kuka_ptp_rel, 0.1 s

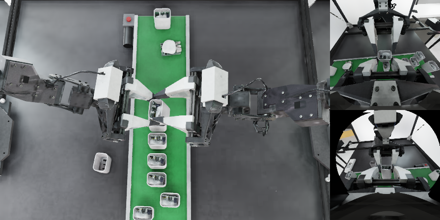R joints -5 0 45 2 -24 -2, 34 -1 181, 7 94 -33, 100 -8 0, 42. L joints 10 1 44 39 -21 -29, 35 9 143, -7 -88 -47, -100 8 -1, 42. Camera -155 -24 817, 28 2 -96, 0 -100 -2

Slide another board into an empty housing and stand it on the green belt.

R: PTP_REL {A1 -0.13, A2 -2.64, A3 1.27, A4 0.25, A5 1.58, A6 -0.46}
R: GRIP(42.8)
L: GRIP(0.0)
